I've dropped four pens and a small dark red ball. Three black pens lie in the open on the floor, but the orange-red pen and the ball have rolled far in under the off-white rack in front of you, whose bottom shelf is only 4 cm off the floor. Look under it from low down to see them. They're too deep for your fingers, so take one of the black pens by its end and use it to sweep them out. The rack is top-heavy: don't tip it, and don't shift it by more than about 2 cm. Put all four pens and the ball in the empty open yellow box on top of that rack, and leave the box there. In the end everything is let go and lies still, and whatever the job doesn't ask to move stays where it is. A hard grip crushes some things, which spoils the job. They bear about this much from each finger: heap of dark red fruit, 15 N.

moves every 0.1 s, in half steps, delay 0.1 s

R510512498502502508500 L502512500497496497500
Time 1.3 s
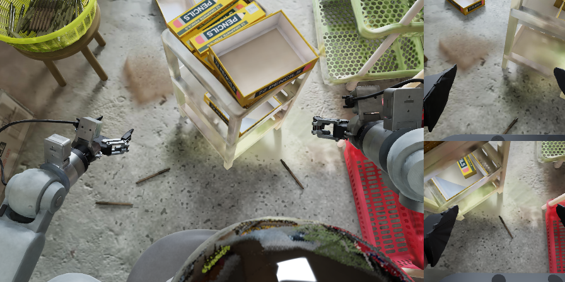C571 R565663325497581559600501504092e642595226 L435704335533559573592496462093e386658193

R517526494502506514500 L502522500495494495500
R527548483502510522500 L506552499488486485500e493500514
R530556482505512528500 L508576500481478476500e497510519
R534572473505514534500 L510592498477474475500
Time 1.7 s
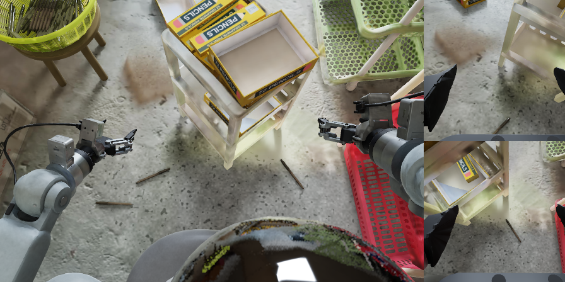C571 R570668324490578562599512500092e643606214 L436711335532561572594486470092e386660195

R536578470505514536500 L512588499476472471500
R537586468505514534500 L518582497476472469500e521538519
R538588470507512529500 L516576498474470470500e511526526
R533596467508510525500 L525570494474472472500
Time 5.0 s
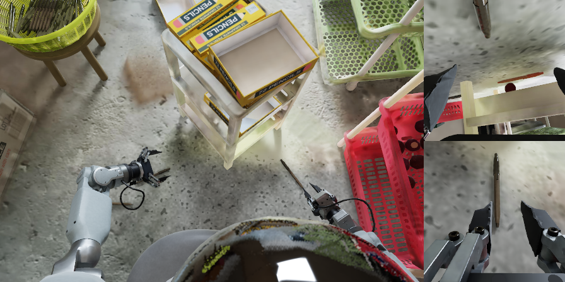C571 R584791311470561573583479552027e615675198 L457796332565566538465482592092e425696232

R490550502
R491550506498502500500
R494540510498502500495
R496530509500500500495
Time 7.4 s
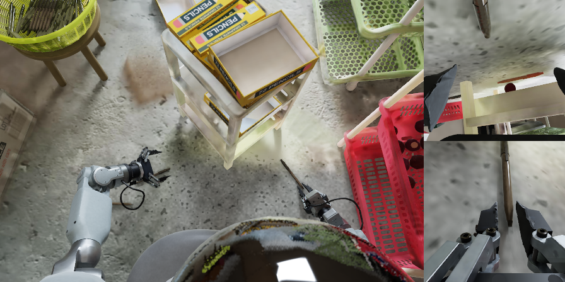C571 R581806314470559575584479551018e605685207 L457796332565566538465482592092e425696232

R500500500
hold
hold
R502504500500500500481
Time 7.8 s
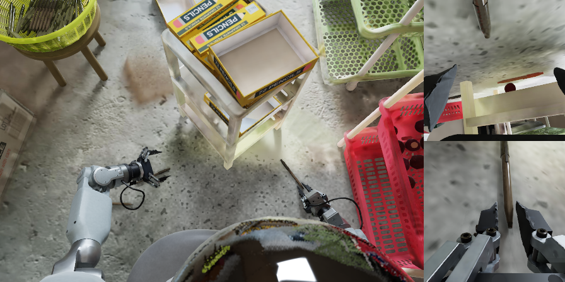C571 R581806315469559574584479551018e604685207 L457796332565566538465482592092e425696232

R502506500500500500481
R502504500500500500489
R500504498500500500493
R500504498500500500493
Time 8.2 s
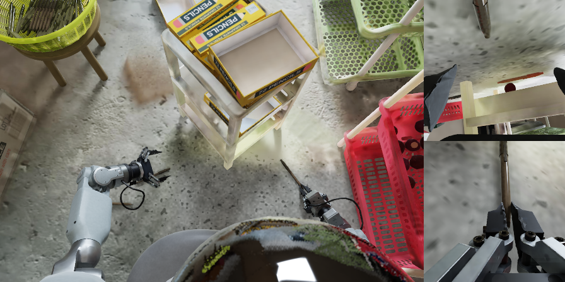C571 R581806315469559575584479551007e604685208 L457796332565566538465482592092e425696232

R500504498500500500493
R500504498
R500504498
R500504498
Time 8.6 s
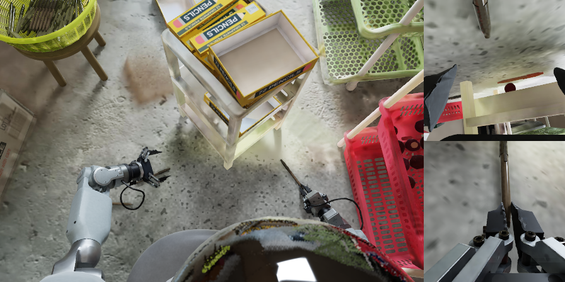C571 R581806315469559575584479551007e604685208 L457796332565566538465482592092e425696232

R500504498
R500496498
R500490498
R485484514494494500493
R472480534488490501493
R448476563489486505493
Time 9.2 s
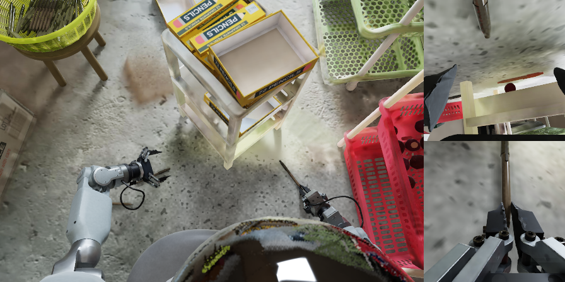C571 R580805315467563571582481554007e605685208 L457796332565566538465482592092e425696232

R433480575489482507493
R424494581493484506493
R422506582495488505493
R417512573495490505493
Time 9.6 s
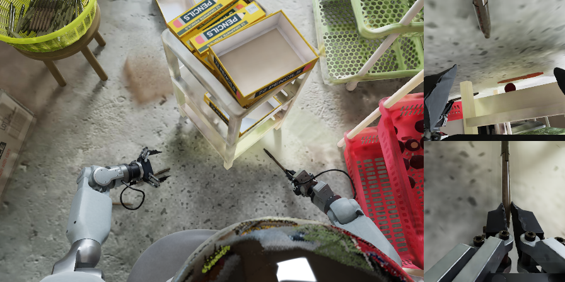C571 R565803329457566562576489565007e603686220 L457796332565566538465482592092e425696232

R422510574497492505493
R429506568497494503493
R431502563497494503493
R438502555499494502493
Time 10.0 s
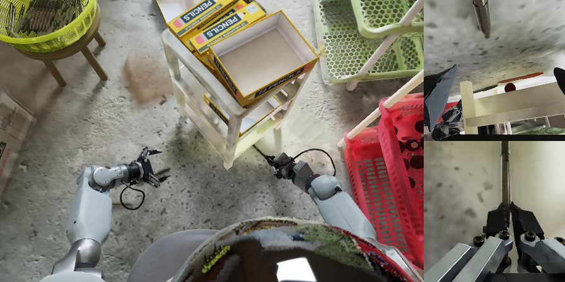C571 R548804343451566557572493569007e593690236 L457796332565566538465482592092e425696232

R445504551499496502493
R455506541498496500493
R461504535500496500493
R469504514500492502493
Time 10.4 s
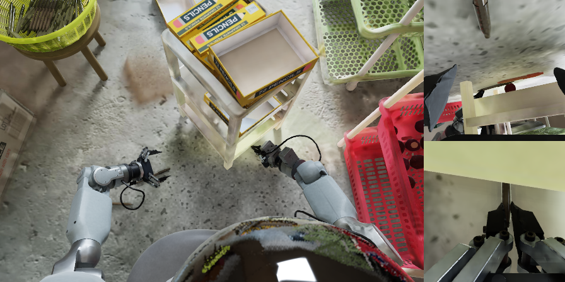C571 R537805353448566555569495572007e583690247 L457796332565566538465482592092e425696232

R472506495500488502493
R478508485500488500493
R475504482500488500493
R468500479500490500493
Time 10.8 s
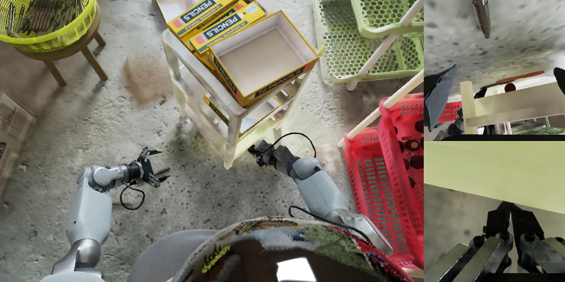C571 R531806352443565550563495577007e579690252 L457796332565566538465482592092e425696232

R465500476500492500493
R464500474502490500493e511500493
R471500476502490500493e510498499
R476500477502486500493
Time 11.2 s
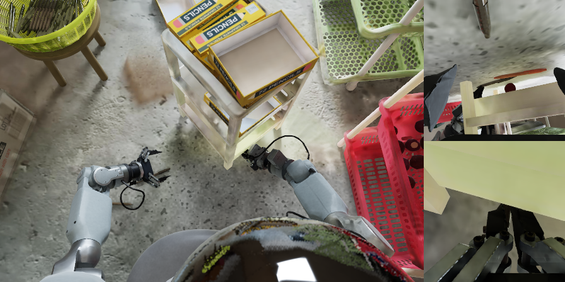C571 R524806347440565547558495581007e580690251 L457796332565566538465482592092e425696232

R476500479502482500493
R481500482502480500493
R483500482500480500493
R487502483500482500493
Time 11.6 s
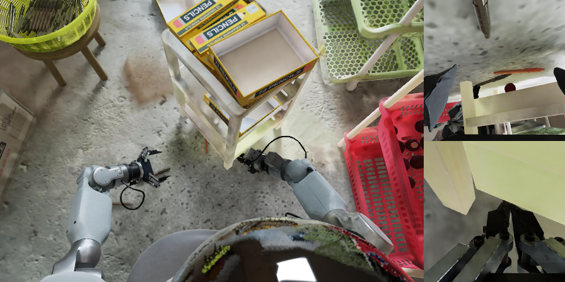C571 R519806342434565539547494588007e580689253 L457796332565566538465482592092e425696232

R488500485502480500493
R490500484501482498493
R493500487501484498493
R494500493502490500493
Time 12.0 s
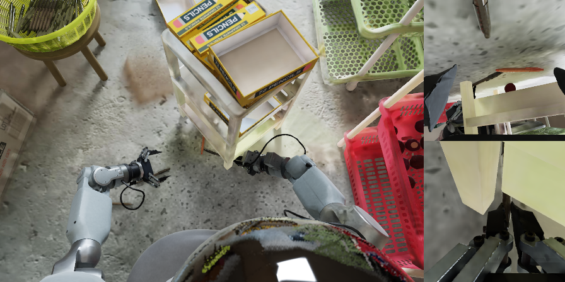C571 R516806338430565530534493594007e578688257 L457796332565566538465482592092e425696232

hold
hold
hold
hold
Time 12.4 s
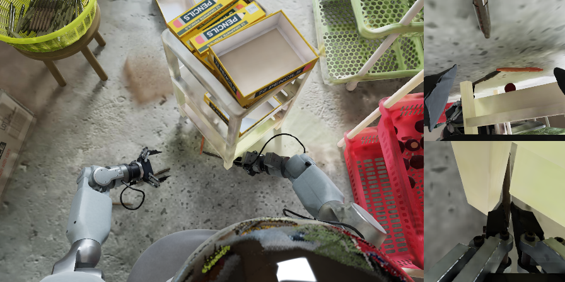C571 R516806337429565529532493595007e577688257 L457796332565566538465482592092e425696232

R517500504500508500493
R534500506500516498493
R550498502498522499493
R554496503498524499493
R557496504498524500493
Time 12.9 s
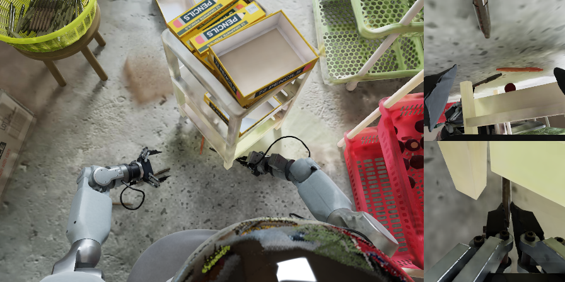C571 R523806339434566536543493590007e583689252 L457796332565566538465482592092e425696232

R553496505500524500493
R553496505500526502493
R552496503499526502493
R559498505499526502493
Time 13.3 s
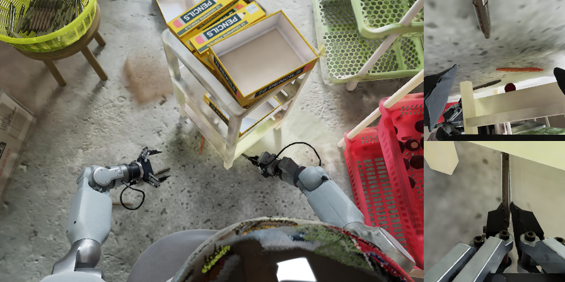C571 R535805340442566547559494581007e590689243 L457796332565566538465482592092e425696232

R562496509500524502493
R567500510499524502493
R568500514499526502493
R563498529498526500493
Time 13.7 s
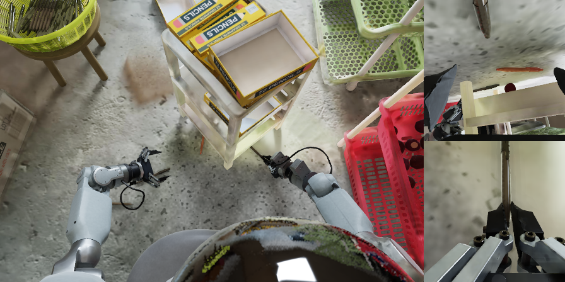C571 R548805342450566556572495569007e593689239 L457796332565566538465482592092e425696232

R556496539496524501493
R520494563496518501493
R488494575498514500493
R461496574499508502493
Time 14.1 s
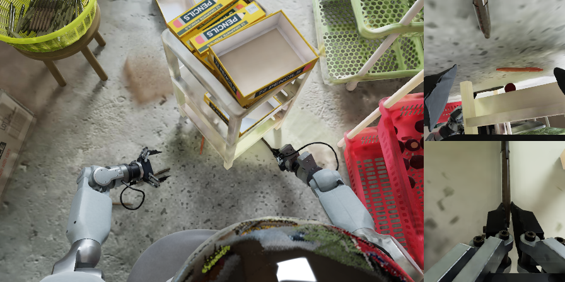C571 R556805352459568561581496558007e591689242 L457796332565566538465482592092e425696232

R456502561
R464504544
R464504530
R468506502502502501493
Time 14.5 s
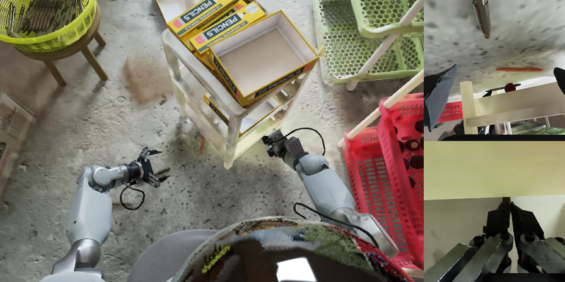C571 R547805363460568562583498556007e581689252 L457796332565566538465482592092e425696232

R464506482
R459506467
R459502467500502502493
R458502463e517508469
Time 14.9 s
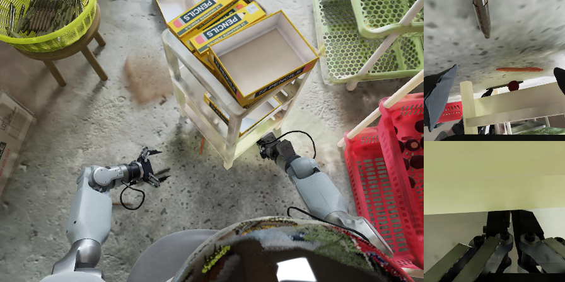C571 R541806361461566564584497555007e580691250 L457796332565566538465482592092e425696232

R457502461e516504473
R458502463
R456502464499498502493
R458502463499496502493
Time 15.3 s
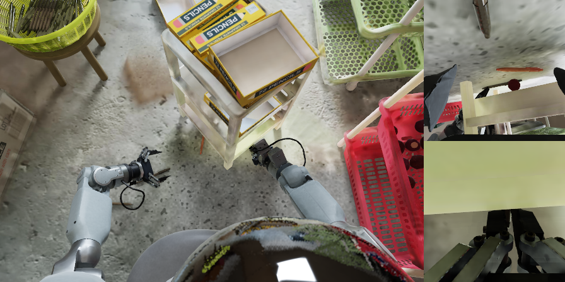C571 R533806355461566564584497554007e582692244 L457796332565566538465482592092e425696232

R461502467499494502493
R465502470498494500493
R467502469498492500493
R467502469499490502493
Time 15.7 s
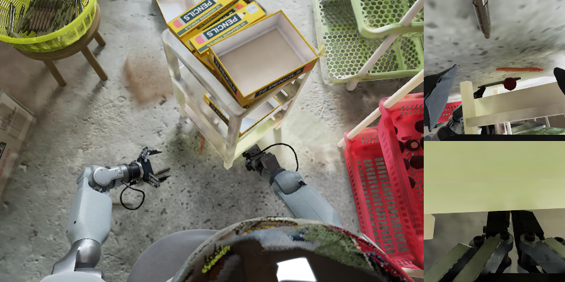C571 R526806350458566562582498557007e582693241 L457796332565566538465482592092e425696232

R470502471499490502493
R473502474498486500493
R473502474498482500493e511492512
R478502479498478500493
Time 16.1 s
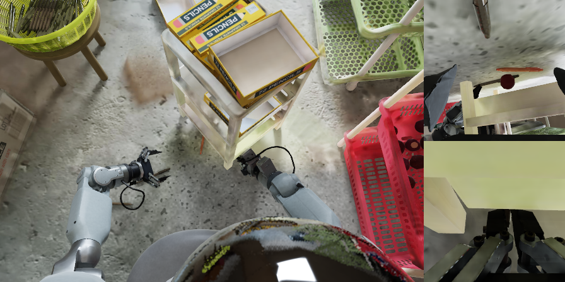C571 R520806345452566558577499564007e583693240 L457796332565566538465482592092e425696232

R483502482500476500493
R493502487500474500493
R499502490500470500493
R507502494500468498493
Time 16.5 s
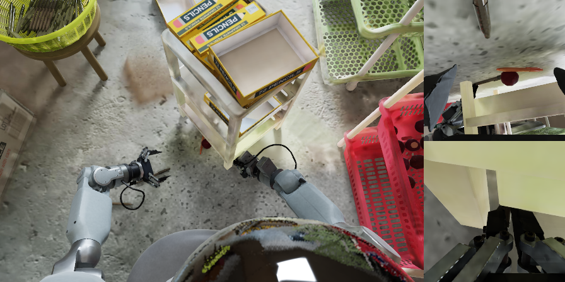C571 R516806340441566548563500577007e584691246 L457796332565566538465482592092e425696232

R509502494500466498493
R512502497501470498493
R516504498501476498493
R514504497500482498493
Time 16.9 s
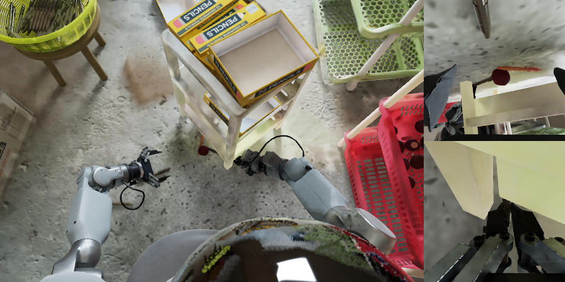C571 R516805339432566533543499590007e581688255 L457796332565566538465482592092e425696232

R512504499500488498493
R506502500
R504502499
hold
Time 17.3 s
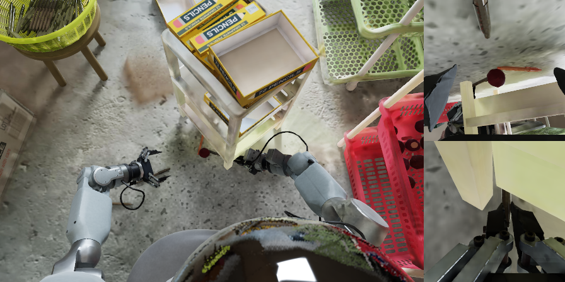C571 R518806338430566528537499593007e578686260 L457796332565566538465482592092e425696232

hold
R526500495 L488490495496498501460
R549496491497500497493 L479482489494496501460
R582490481496502493493 L453474477489494507460
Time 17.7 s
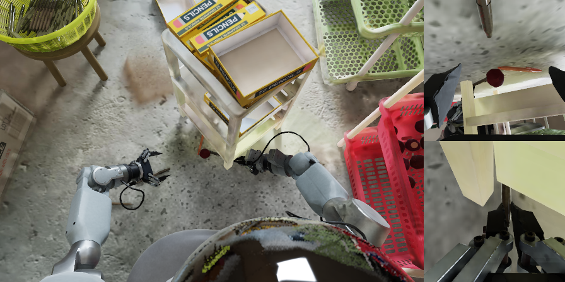C571 R521806338431567527536499593007e581686259 L456795331564567538464483592075e425696230

R594484472498500492493 L433470465482492511462
R604478461498500490493 L431476466481490513475e503500464
R605470459495500489493 L440488468481490515486e514504474
R587466461500508500493 L453488471485492512500
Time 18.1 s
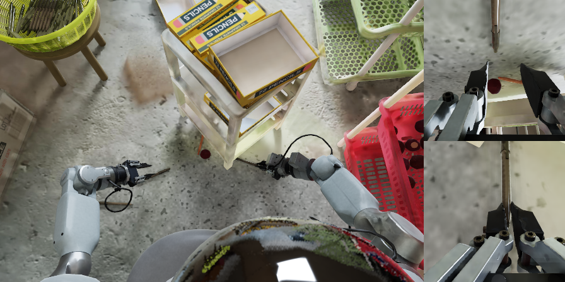C571 R543803331437573526537500593007e598682250 L443792324556577531459493591030e422695223

R568468466502518510493 L451486471486496512500
R533486459507528519493 L462496481490498509500
R505494464513536526493 L478508487494498508500
R482496438512538522493 L492508492495500503500
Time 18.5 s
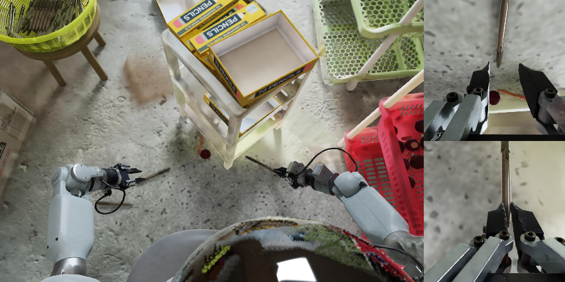C571 R555798325436566539552500585007e610679236 L435791319549583526456498590028e421694220

R479490427512538514493 L499502496
R469460427510530508493
R465436435507526504493
R469408450507520504493
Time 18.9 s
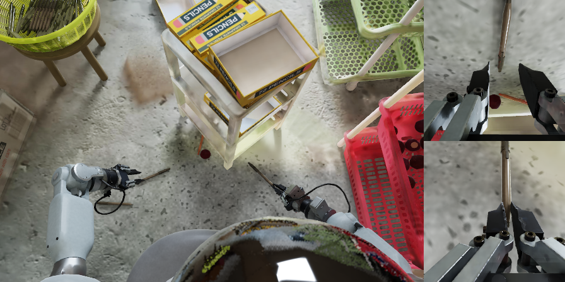C571 R553795311445559560572497569007e614678215 L435792318548584525456499590028e421694220

R469400452507516502493
R476384463506516500493
R472376462504512501493
R473368468506510500493
